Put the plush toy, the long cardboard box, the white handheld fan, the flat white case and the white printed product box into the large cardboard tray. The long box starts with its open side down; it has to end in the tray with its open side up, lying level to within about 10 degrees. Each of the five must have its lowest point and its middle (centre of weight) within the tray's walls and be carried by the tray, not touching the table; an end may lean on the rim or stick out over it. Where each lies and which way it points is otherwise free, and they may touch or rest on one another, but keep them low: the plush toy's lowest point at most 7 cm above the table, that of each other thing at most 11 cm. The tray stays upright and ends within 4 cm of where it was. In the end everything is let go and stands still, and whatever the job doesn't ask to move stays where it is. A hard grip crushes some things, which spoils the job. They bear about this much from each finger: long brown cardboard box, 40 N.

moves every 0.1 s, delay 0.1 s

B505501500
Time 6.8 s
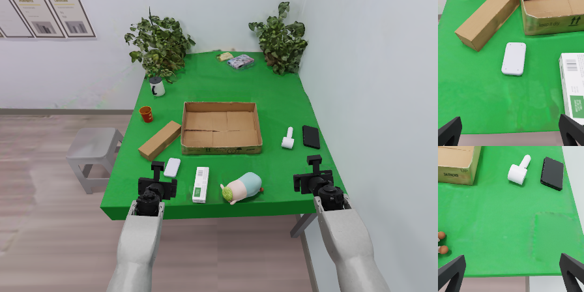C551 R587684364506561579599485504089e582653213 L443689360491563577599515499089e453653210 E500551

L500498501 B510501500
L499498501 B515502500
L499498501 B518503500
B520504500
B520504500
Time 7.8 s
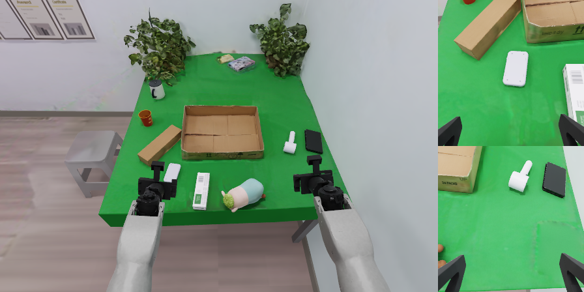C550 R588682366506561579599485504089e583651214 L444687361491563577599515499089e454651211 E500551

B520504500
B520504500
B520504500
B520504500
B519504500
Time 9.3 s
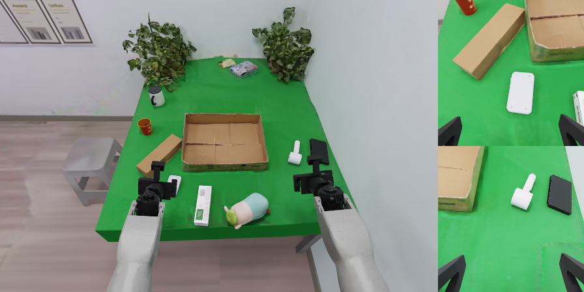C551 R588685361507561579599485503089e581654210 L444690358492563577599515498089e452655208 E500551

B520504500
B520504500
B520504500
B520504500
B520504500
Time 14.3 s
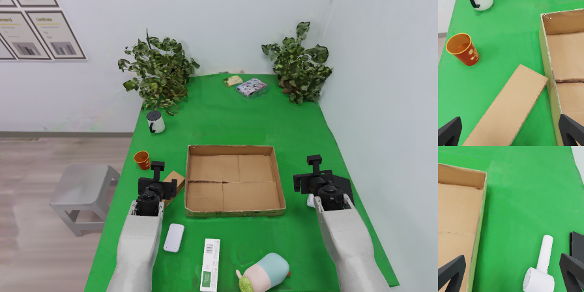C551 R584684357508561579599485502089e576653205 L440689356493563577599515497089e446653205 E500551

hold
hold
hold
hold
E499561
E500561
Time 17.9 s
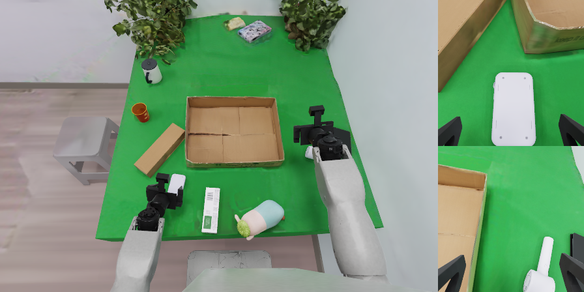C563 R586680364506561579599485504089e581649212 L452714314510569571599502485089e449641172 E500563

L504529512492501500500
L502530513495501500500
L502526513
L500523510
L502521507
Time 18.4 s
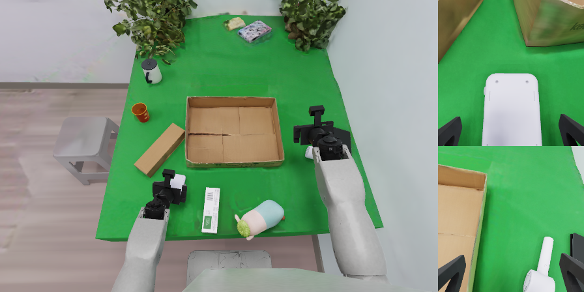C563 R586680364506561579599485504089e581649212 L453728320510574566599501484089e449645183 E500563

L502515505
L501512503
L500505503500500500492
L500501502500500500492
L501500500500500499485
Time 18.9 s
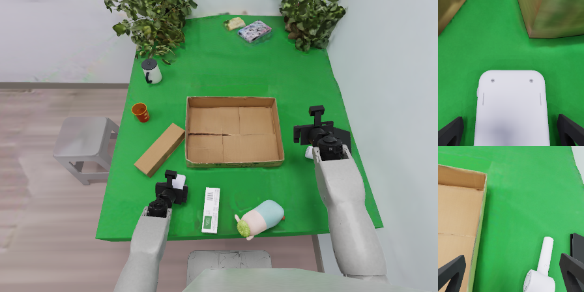C563 R586680364506561579599485504089e581649212 L453733321511575566599501483081e450646187 E500563

L501500499500500499485
L500501499500500500485
L500501499500500500485
L500500500500500500485
L500500499500500500492
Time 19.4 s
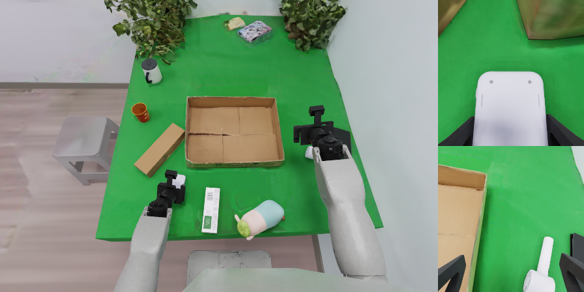C563 R586680364506561579599485504089e581649212 L454733321511574566599501483063e450646187 E500563

L500500499500500500492
L500493500500500500492
L500485501
L500471501
L499459502
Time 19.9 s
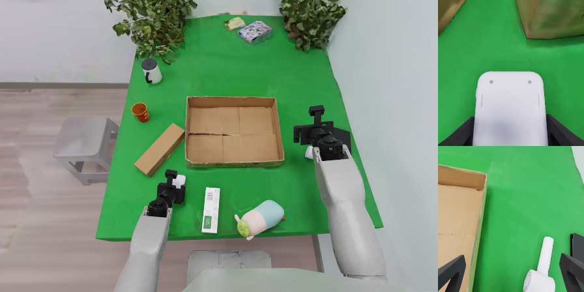C563 R586680364506561579599485504089e581649212 L454731320511575565599500483063e450646186 E500563

L498462503
L497472502
L497486501
L497492501
L497496501
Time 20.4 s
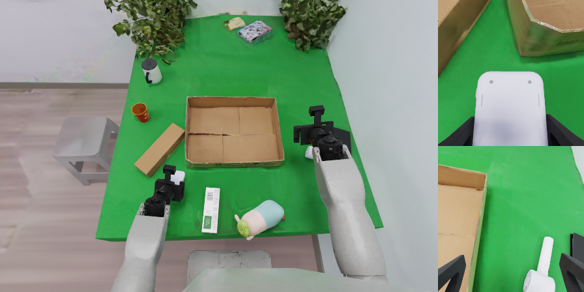C563 R586680364506561579599485504089e581649212 L455719320511575565599500483063e450645181 E500563

L497497502
L497496502
L497496502
L498497501
L499498501
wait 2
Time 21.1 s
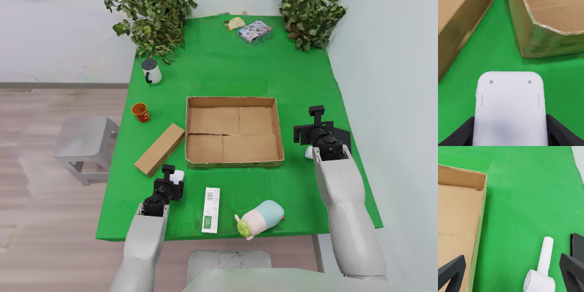C563 R586680364506561579599485504089e581649212 L454718321511575566599500483063e449644181 E500563

R506503496 L501492502501499500490
R511506492500502501500 L502484503
R521520486498508504500 L507470514506497499490
R530531481497514507500 L511463523510495499490
R533545479496520511500 L523465541516492498490
R529554478496523515500 L533469555519490498490
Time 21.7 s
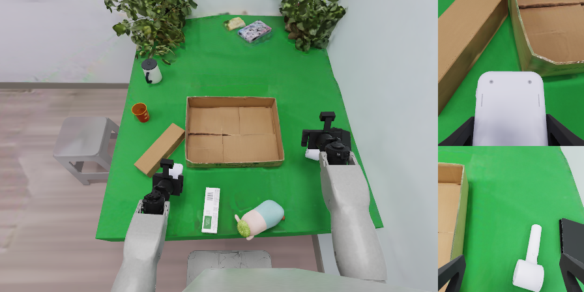C563 R600688358516563576599492486089e577649210 L456706329506566575600502490063e455645184 E500563

R522553483496518512500 L541482564513490497490
R518546489497511508500 L543493566506490496490
R513530498499504503500e508500506 L538503567496490497490
R511518503e514500505 L537508567489490497490e531501579
R510508503 L537514563485492498490e521497582
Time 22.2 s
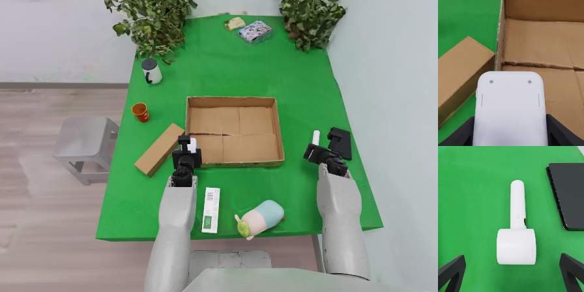C563 R608709352521569569595503468089e568649211 L470704353495560580600500506063e471648203 E500563

R504502502 L537520563484495499490e517492587
R499499502 L529528554486497500490e511490579
R498498502 L527534547489498500490e507488572
R498499502 L521539533493500500490e501490555
R498499502 L513541519496500500490e497492539
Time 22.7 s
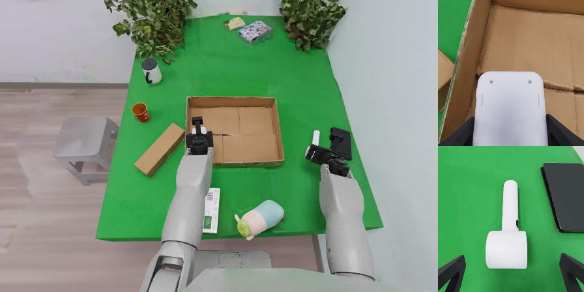C563 R611711352522569569595502468089e571649212 L480715372492573568599500512063e476647229 E500563

R499499501e507500498 L504534506
Re508500498 L497527500
L497522499
R504499499 L499516500e491499509
R502500499 L501504503501500500518e489499506
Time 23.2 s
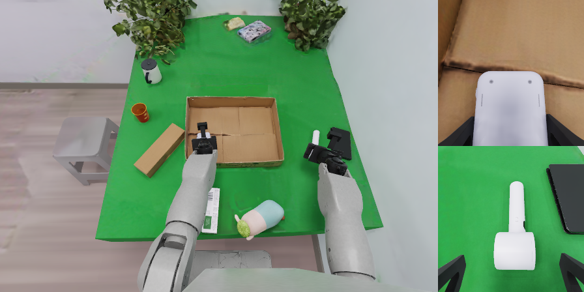C563 R609710353521569569595503469089e572649212 L483730374492575565599500513064e475644239 E500563

L498501503501501501518
L497502500500500501514
L500503498
L502503498
L502502498
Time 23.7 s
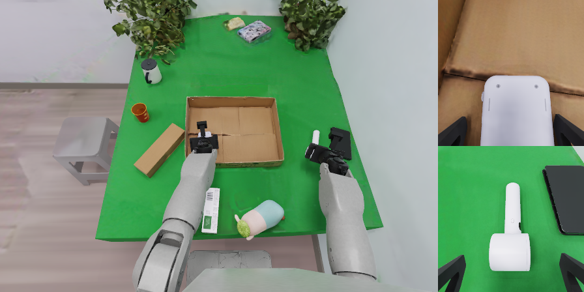C563 R610710353521569569595503468089e573649212 L482730375492574567599499513080e472644241 E500563

L501502499
hold
hold
hold
hold
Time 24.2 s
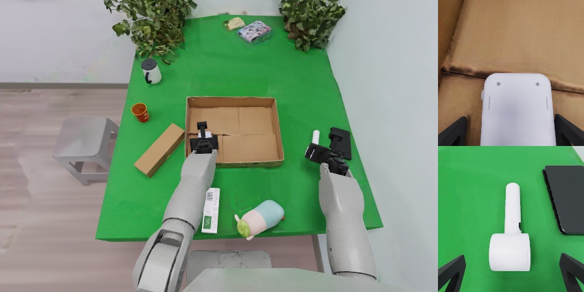C563 R610710353521569569595503468089e573649213 L482730375492574566599500513080e472645240 E500563

R499506502499500500500 L500492500
R499513504497500500500 L500484500
R499525508494500500500 L500467500500501500500
R500530513493500500500 L498456499500502500500
R502528516495500500500 L485453493501508503500e466508477
R504525515 L472455487500514506500e445507476
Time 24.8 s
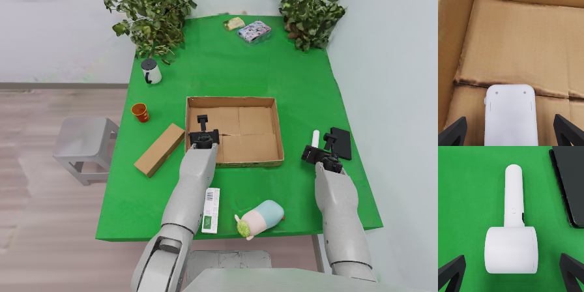C563 R610721355521574564595501468089e573649218 L484716376494575566600500510080e470646236 E500563

R504522511 L449467477499523509505e414503473
R503520508 L430474471499527512505e392494473
R502514507 L422485465499533513508e374482475
R501510507 L416493457498540515506e360468476
R501504505501499500492 L406500451497543516500e354456477
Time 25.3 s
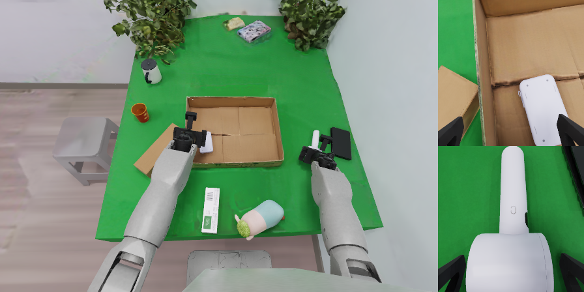C563 R611731358522575563594500467089e575648227 L470706370504574567599508485087e445646229 E500563

R500500504501499500492 L398505449497544517500e356449478
R500499501500500500485 L404507451497540516500e371449481
R500499501500500500485 L401514449496534514500e384450478
R499500501500500500485 L399519448496529512500e398451476
R499500500500500500485 L408522454496523510500e417458480
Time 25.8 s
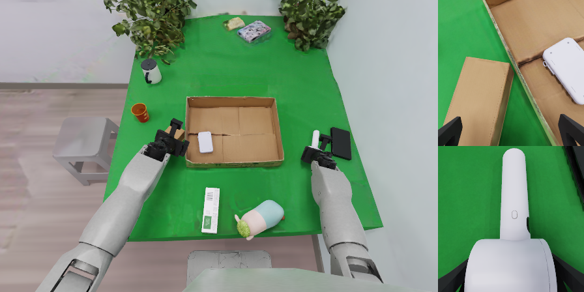C563 R611732359521574564595501468063e575648228 L451707362516574565589518458089e418639224 E500563

R500499501500500500485 L419523462496517508500e436466484
R500500500500500500485 L440517472497512506500e456475489
R500499501500500500492 L460511483498505505500e475485493
R500499501500500500492 L485503494
R500499501500500500492 L505500498
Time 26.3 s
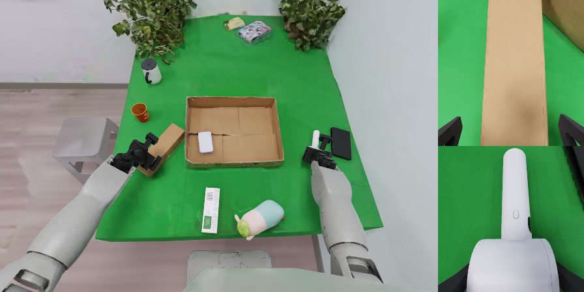C563 R611732359521574564595501468056e575648228 L428713352518578560580524445089e401630220 E500563

R500492501 L508499499
R500484500 L505499499
R498471501
R496462501
R492467502
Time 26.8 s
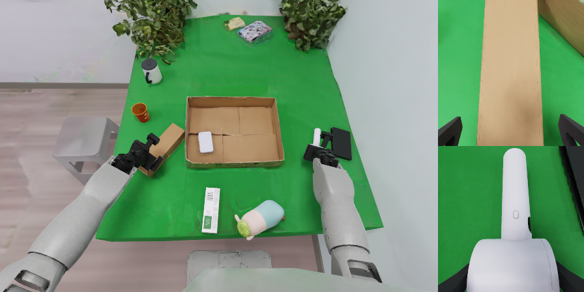C563 R611725359521575563595500468056e575648226 L430713352519578560580523445089e401630220 E500563

R492476502501499500490
R494490499e502500495
R498496499
R500501498
R502501498
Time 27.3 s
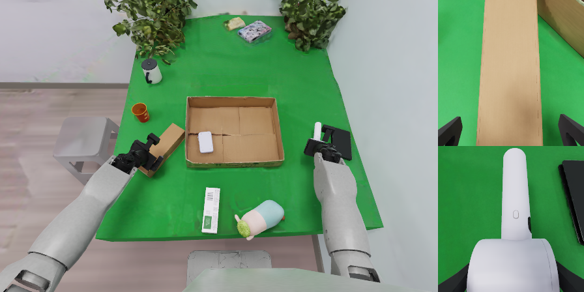C563 R608716360520575563595500469056e574649223 L430713352519578560580523445089e401630220 E500563

hold
hold
hold
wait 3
R495492502
R490486502
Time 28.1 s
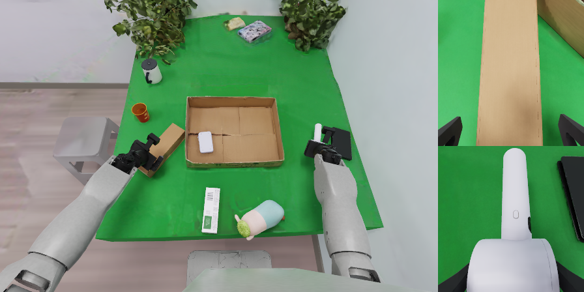C563 R608717360521575563595500469056e574649223 L430713352519578560580523445089e401630220 E500563

R475477505500497500490
R460472507500494501490
R442471510500492501490
R435472512500492501490
R429478512500492500490
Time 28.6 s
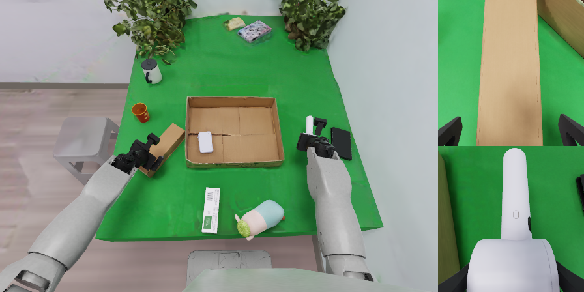C563 R593705363516575564597500476056e570649222 L430713352519578560580523445089e401630220 E500563

R428481514501492501490e487499507
R427487515500491501490e490498511
R429491516500491501490
R435499517500493499490
R433505516500494499490
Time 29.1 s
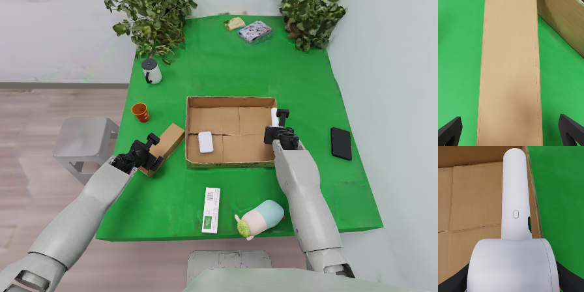C563 R558699369506575566600500491056e562648225 L430713352519578560580523445089e401630220 E500563

R429514515500494501490e482494522
R433521513500496501490e483493524
R455531511
R476538509
R488540504
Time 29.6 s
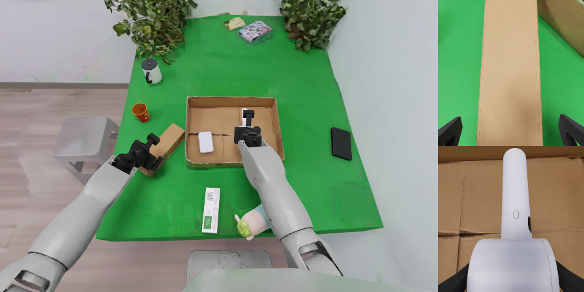C563 R528712375501574567600501497056e553645236 L430713352519578560580523445089e401630220 E500563

R494539501e506496518
R498531501e510497517
R501525503
R506516505
R502512504
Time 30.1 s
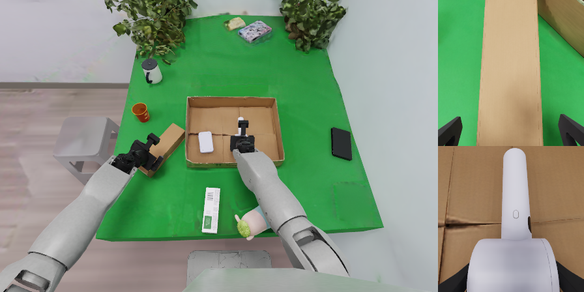C563 R527727374502575566600500497056e554644242 L430713352519578560580523445089e401630220 E500563

R498505503500500500534
R499502501500500500534e508499506
R498501500500500500525e508500504
R500502500499499500506
R505502500
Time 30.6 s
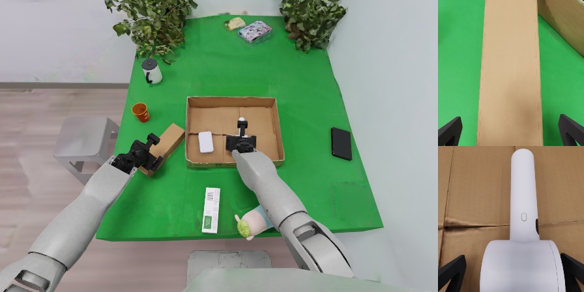C563 R525728375501574567600501497088e555643244 L430713352519578560580523445089e401630220 E500563

R503501500
R499502498
R499502498
hold
hold
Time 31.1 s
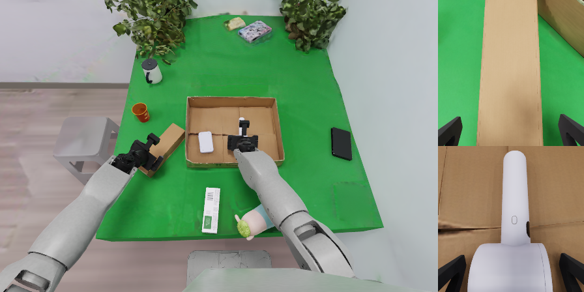C563 R527728376502574567600501496089e556643245 L430713352519578560580523445089e401630220 E500563

hold
L500502502
L501505504
L502507505
L501507505
L501507505500501500500
L500507505
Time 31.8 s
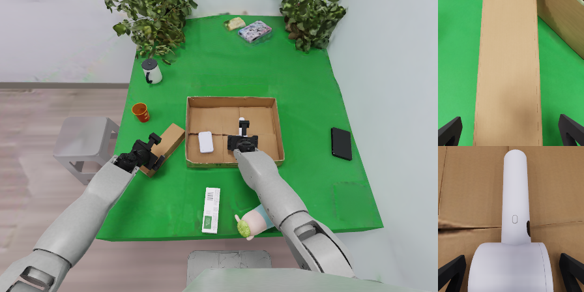C563 R527728375502574567600501496089e556643245 L431715353520578560580523444089e403631222 E500563

L500507505
L500505504
L500505503
L498506503
L497507504
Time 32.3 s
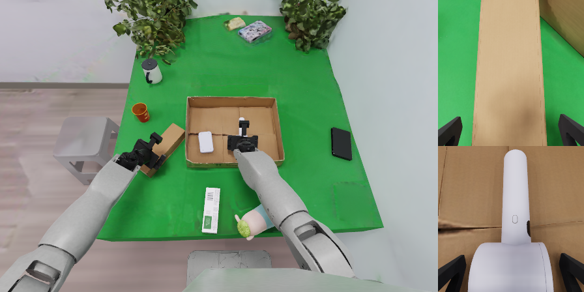C563 R527728375502574567600501496089e556643245 L431718355520578560580523444089e404632224 E500563

L496507505
L497507504
L498507504
L497507504
L497507504
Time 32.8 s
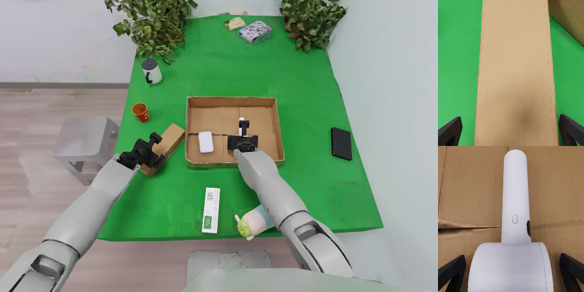C563 R527728375502574567600501496089e556643245 L430720357520578560580523444089e406632227 E500563

L497507505
L497505503
L498505502498500498500
L499506502496500495500
L499507503495500494500
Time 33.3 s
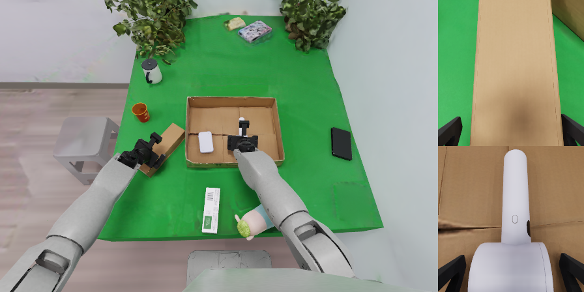C563 R527728375502574567600501496089e556643245 L429723358522578558580520443089e407633229 E500563

L500506504496500495500
L501506503495499493500
L503506501493499490500
L503505500494500491500
L500502502497499496495
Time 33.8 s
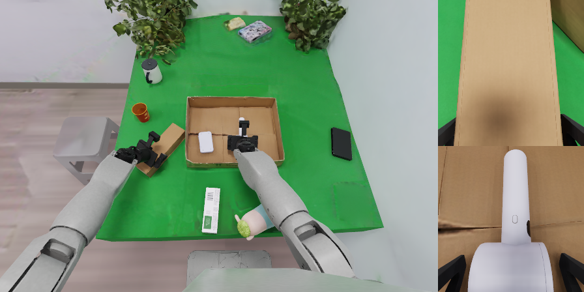C563 R527728375502574567600501496089e556643245 L431727358533580550581503441089e409633234 E500563

L498500502499499499495
L499500501500500500492
L499501500500500500492
L498501500500500500492
L498501500500499500492
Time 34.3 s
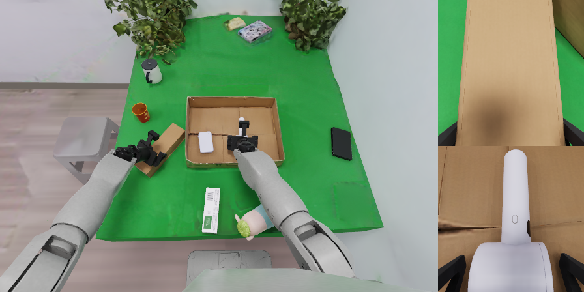C563 R527728375502574567600501496089e556643245 L431727359535580549581500442077e410633236 E500563

L499501499500500500492
L499501499500500500492
L499500500500500500492
L499500500500500500495
L499501499500500501506
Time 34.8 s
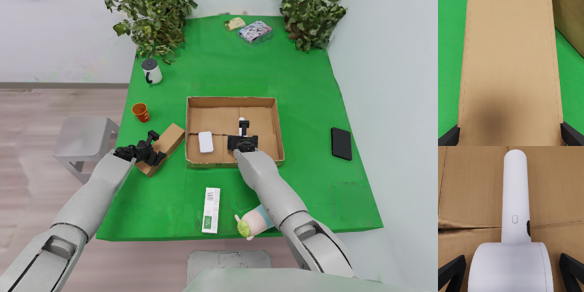C563 R527728375502574567600501496089e556643245 L431727359535580549581500441072e410633236 E500563

hold
hold
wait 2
R500491500 L500491501
R500483500 L500482501
R500466501502499503500 L505463500500500497500
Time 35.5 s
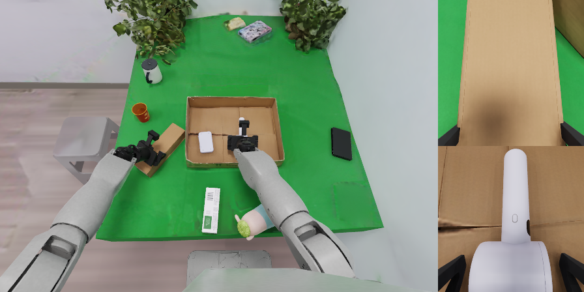C563 R527727376502575566600501497089e557643244 L432726359535580549581500442072e409632235 E500563

R501458498501499505500 L506448499500499493500
R503463491502496513500 L520444495499498483500
R507471487502494521500e535509474 L534449488497498474500
R513480482502493525500e542508474 L546459485496498468500
R518484482502492526500 L555467483496498466500
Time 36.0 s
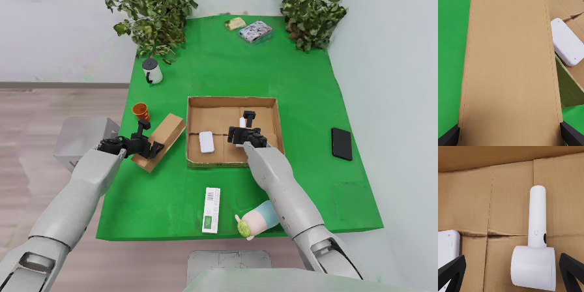C563 R525707373474569568595530507089e567647234 L440700357555567549580473447073e405632227 E500563

R516484482502492527500 L552478484496497468500
R512483482503492528500 L551480483496497467500
R510483481503492529500 L550480485496496467500
R511485480502491528500 L550480487495496467500
R511487480502491528500 L552483486495496467500
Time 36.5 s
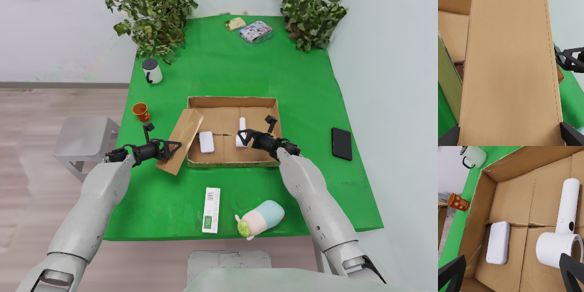C563 R528696364433540563564573523089e581647226 L463690350580533550556430456073e418639220 E500563

R513488481502492528500 L553484487496496467500e550520487
R514489481502492528500 L553485488496496466500e555519488
R511488480502492528500 L555485488496496465500
R512488480501493525500e503499503 L565484488496496468500
R511485480501493523500 L572485488497497473500
